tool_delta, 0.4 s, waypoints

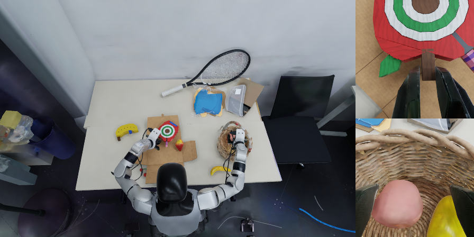R 340 1096 519, 6 55 83, 100 0 -8, 73. L -122 1101 490, 41 76 51, 80 -2 -60, 13. Camera 1174, -1 86 50, 100 1 0

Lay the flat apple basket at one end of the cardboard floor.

R506502498500502500501 L480478477472501538487
